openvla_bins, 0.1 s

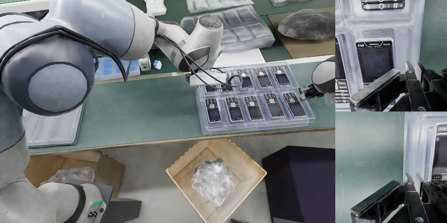R 583 -56 714, 9 39 92, -99 9 6, 10. L 148 -125 797, 7 39 92, -100 8 4, 10. Camera 705, -9 -47 -88

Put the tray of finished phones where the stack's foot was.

128 128 128 128 128 128 1 128 128 128 128 128 128 1
